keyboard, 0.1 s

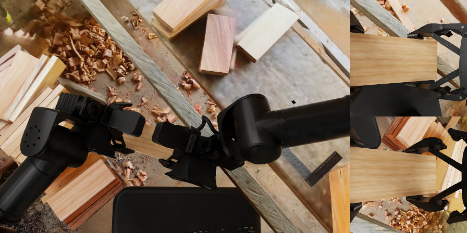R -19 863 112, -55 82 18, 31 0 95, 74. L -107 863 140, 48 86 -15, -30 0 -95, 74. Camera 1119, 0 98 22, 100 0 0

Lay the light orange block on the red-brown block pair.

R> x40 L> x34
